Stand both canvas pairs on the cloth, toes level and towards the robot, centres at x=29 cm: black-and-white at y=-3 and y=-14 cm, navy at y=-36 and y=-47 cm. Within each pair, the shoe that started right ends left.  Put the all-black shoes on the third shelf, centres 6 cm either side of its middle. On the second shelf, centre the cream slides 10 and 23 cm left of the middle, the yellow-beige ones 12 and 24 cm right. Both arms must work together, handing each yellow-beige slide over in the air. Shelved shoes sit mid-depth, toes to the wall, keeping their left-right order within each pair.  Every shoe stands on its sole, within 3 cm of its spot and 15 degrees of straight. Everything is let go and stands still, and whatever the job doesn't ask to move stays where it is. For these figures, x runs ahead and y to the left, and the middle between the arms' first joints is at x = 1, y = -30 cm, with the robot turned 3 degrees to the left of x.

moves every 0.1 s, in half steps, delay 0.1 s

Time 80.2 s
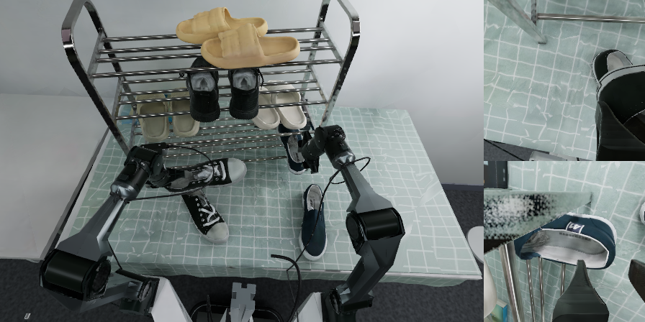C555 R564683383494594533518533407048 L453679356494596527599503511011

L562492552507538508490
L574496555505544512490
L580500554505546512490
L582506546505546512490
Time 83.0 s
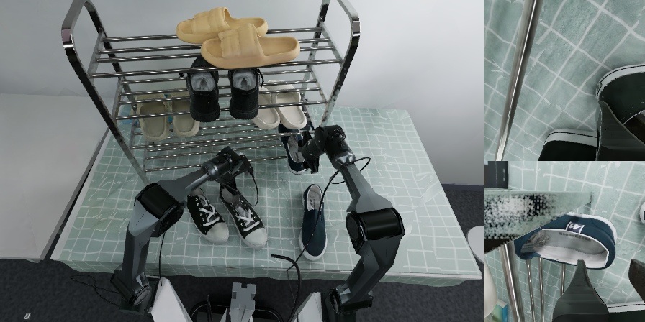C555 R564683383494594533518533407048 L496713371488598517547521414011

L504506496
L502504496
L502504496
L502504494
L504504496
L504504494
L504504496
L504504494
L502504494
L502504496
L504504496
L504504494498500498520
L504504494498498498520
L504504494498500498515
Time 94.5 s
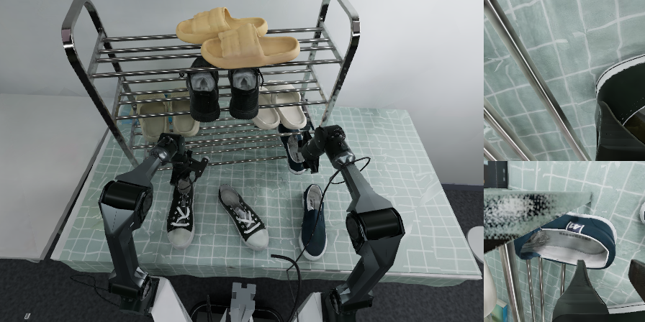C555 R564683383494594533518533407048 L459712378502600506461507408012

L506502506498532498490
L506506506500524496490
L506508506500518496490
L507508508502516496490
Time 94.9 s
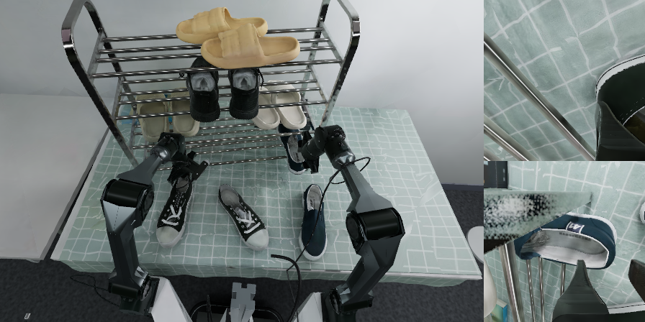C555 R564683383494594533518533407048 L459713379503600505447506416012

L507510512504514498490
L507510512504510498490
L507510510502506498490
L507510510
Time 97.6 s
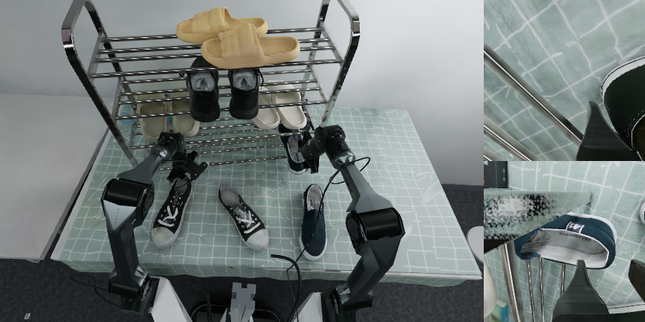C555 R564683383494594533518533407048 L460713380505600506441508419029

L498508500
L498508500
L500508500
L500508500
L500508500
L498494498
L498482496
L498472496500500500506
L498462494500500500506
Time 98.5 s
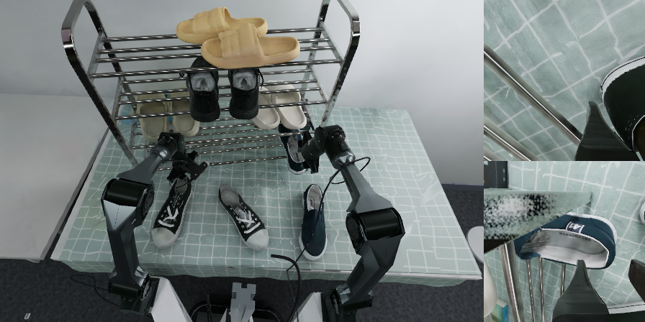C555 R564683383494594533518533407048 L460713380505600506441508419032

L499454490
L499446486
L512446473504500500500
L527446462506500500500
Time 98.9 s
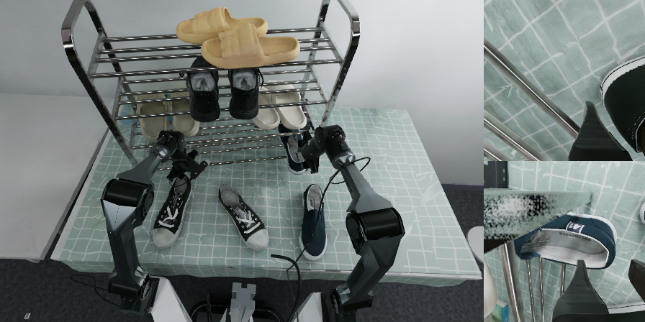C555 R564683383494594533518533407048 L460710380506600506441508420035

L539452451506498502500
L546462445506496500500
L550466446506482500500
L555466452506468498500
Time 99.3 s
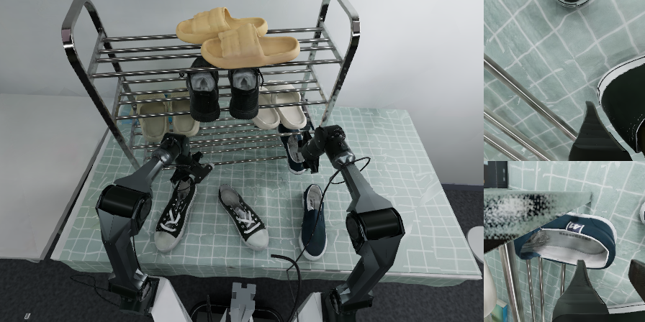C555 R564683383494594533518533407048 L467706374505599511439511422035

L553468462506454498500
L552468472506446496500
L547470481508442495505
L545470487510442493505
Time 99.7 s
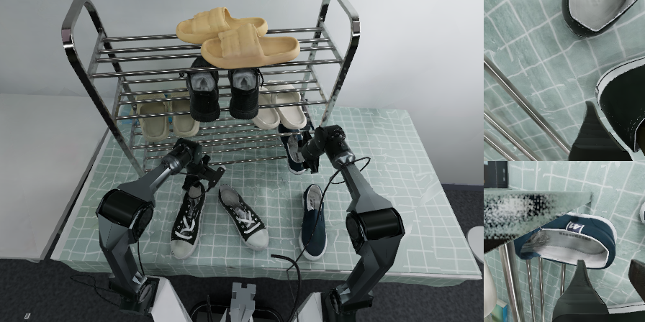C555 R564683383494594533518533407048 L476705369501599513457512410038

L545468491512442493507
L546466495512442493505
L544466497512444495508
L538470499512446497506
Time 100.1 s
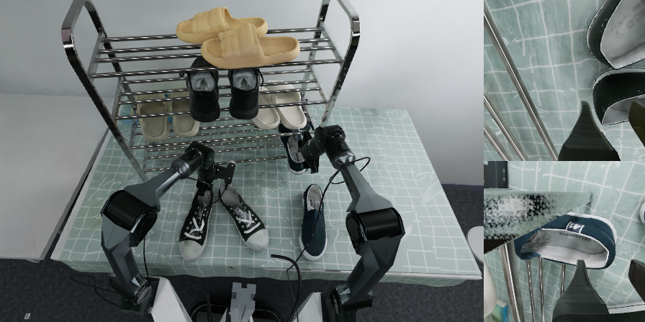C555 R564683383494594533518533407048 L485703368500598518487518403047

L534478496510448497507
L532484494508448499505
L530484494508448499500
L526484494508452499500
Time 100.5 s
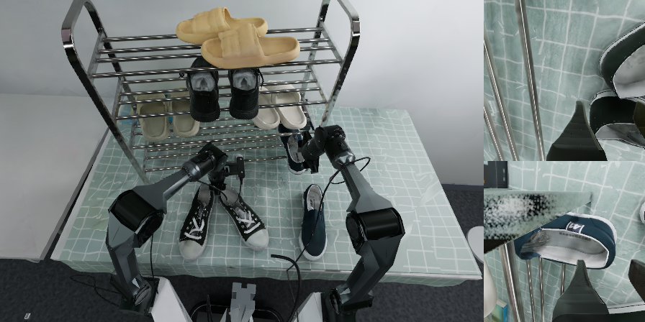C555 R564683383494594533518533407048 L492702369497597524515524404054

L514484493506464500500
L510486495504470502500
L508486497504472502500
L508486497504474502500
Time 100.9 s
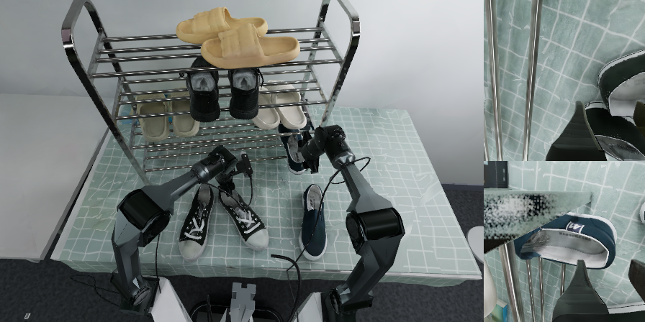C555 R564683383494594533518533407048 L497702369494597525532526409054

L506486498504476502500
L506486498504476502500
L506488500504476502500
L502486498504480502500
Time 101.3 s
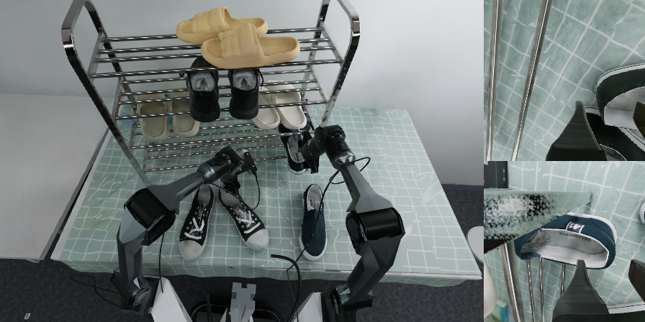C555 R564683383494594533518533407048 L499703369492596526543527414054

L496486496504488504500
L492484497502494504500
L490484497
L490484497
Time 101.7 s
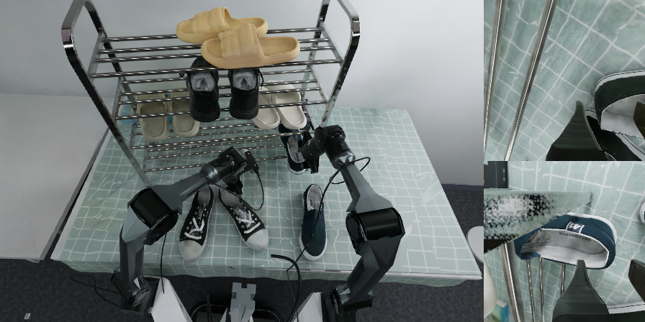C555 R564683383494594533518533407048 L500703369491596526546528416054

L490482497
L490482497
L490482497
L490484497
L490484495
L492486497
L494486498
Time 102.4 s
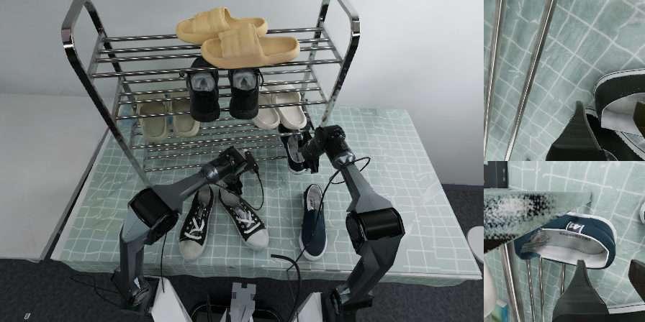C555 R564683383494594533518533407048 L500703369490596526546528416054

L494486498
L494486498
L494486496
L494486496
L496488498
L496488498
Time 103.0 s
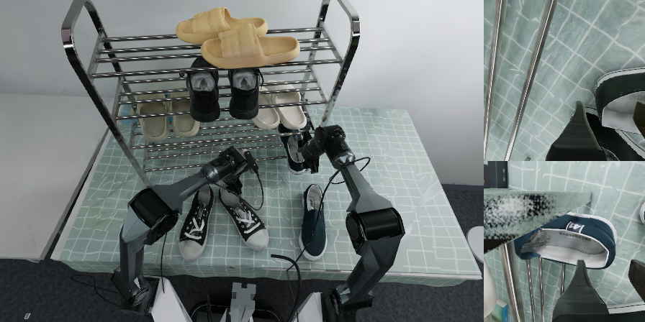C555 R564683383494594533518533407048 L499703369489596526546528416054

L496486498
L498486498
L498488498
L498488498
L498488498
L498488498
L498488498
L498488498
L498488500
L498492500
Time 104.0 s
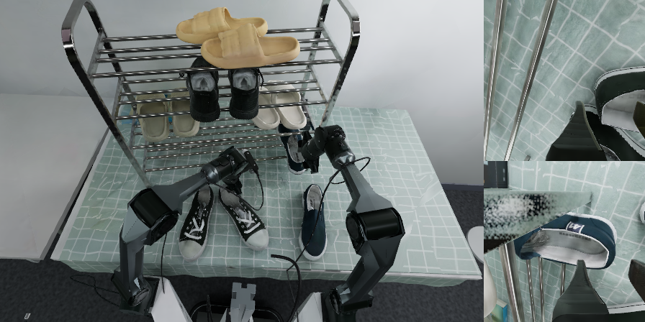C555 R564683383493594533518533407048 L499702369488596526547529416054

L500496500
hold
hold
L490496495500490496500
L479492489499482492500
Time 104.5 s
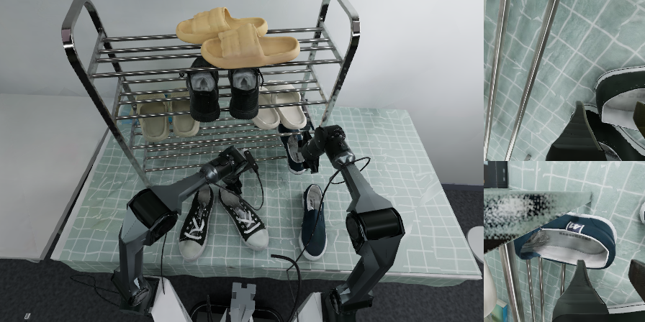C555 R564683383493594533518533407048 L499701369489596527548529417054

L467492480497468490500
L460496473493460486500
L458500469491454485509
L458502469489452485509
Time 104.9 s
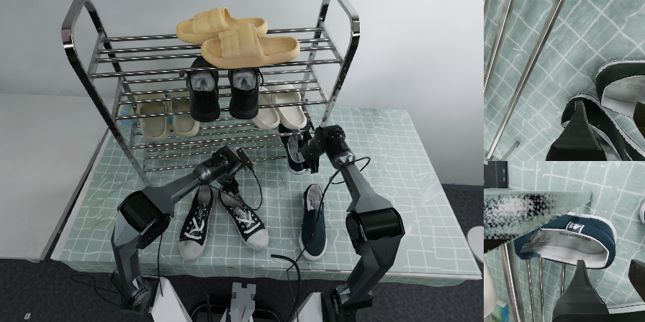C555 R564683383493594533518533407048 L494699365489597523564525427058

L460504467489452485514
L460504467489452485510
L460504467491452487515
L460504469491452487511
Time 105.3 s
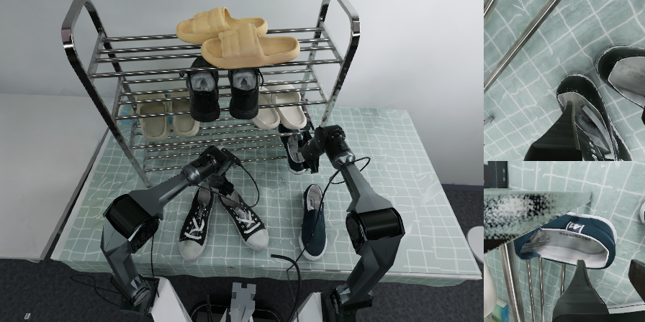C555 R564683383493594533518533407048 L487698360492598517582516446077

L462506469489452487512
L466508470489456487508
L474508478491466489500
L480508479493472490500
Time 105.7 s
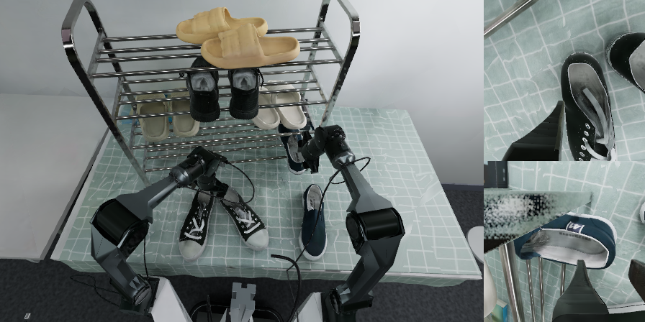C555 R564683383493594533518533407048 L481698356494599511594509466089

L483506483495474490500
L485506485495476492500
L485506489495478492500
L491506493498484494500
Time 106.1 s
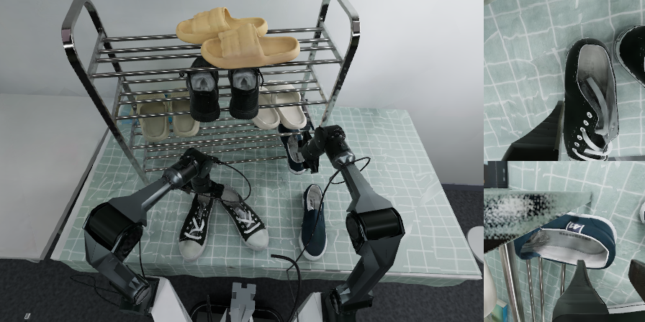C555 R564683383493594533518533407048 L479698353496600508597506478089

L491506493497486492500
L489506491497484492500
L489506493497484492500
L496506496498488494500
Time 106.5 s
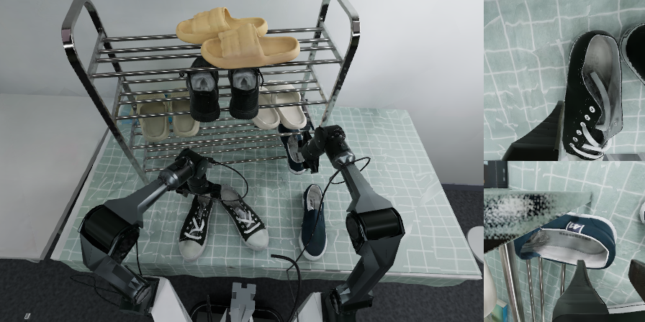C555 R564683383493594533518533407048 L477698352498600506599503486089

L500506500500494496500
L500506502
L500506502
L500506502
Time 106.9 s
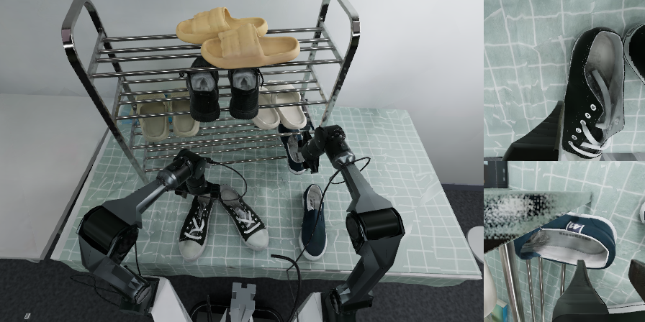C555 R564683383493594533518533407048 L476698351498600505599503487089

L500506502
L500504502
L502504502
L502502502
hold
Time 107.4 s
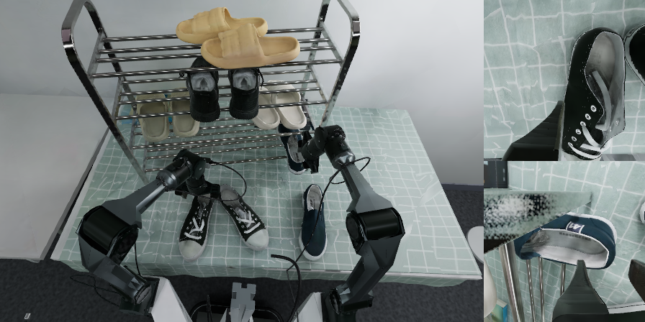C555 R564683383493594533518533407048 L476699352499600506599502488089

hold
L498522502
L498542504
L498554506
L499562508
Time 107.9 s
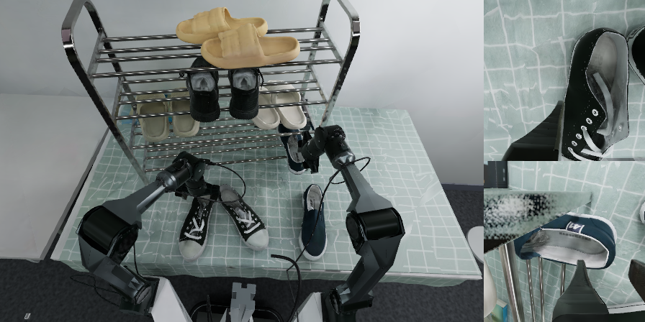C555 R564683383493594533518533407048 L476703352500600507599501489089

L498562506
L500560504
L500542502
L500540502
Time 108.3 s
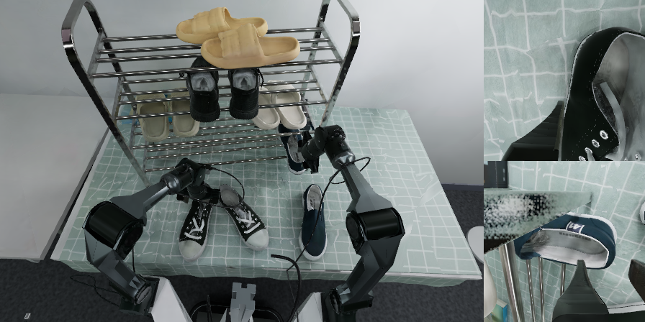C555 R564683383493594533518533407048 L476711353500600507599501489089

L500538502
L500540502
L500532500
L498528500
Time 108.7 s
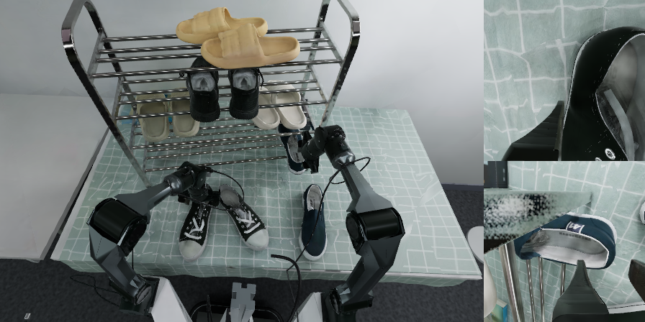C555 R564683383493594533518533407048 L476715353500600507599501489089

L498526500
L498528500
L498530498
L498530498
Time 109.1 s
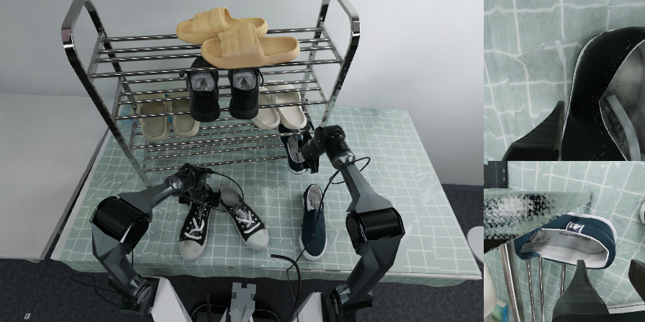C555 R564683383493594533518533407048 L476718353500600507599501489089

L498524498
L498518498
L498514498
L498512498496500502460
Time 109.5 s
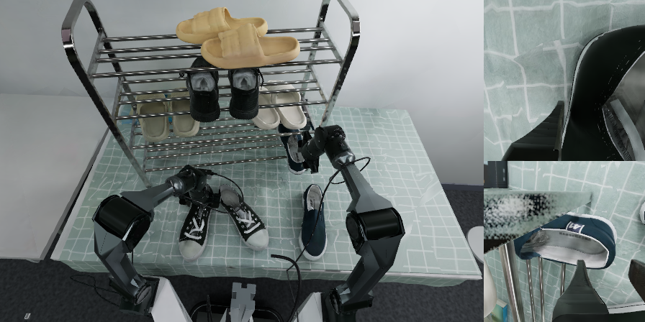C555 R564683383493594533518533407048 L476719354500600507599501489089

L498512498496500502460
L498512498496500500460
L498512498496502502460
L498512498496502502460
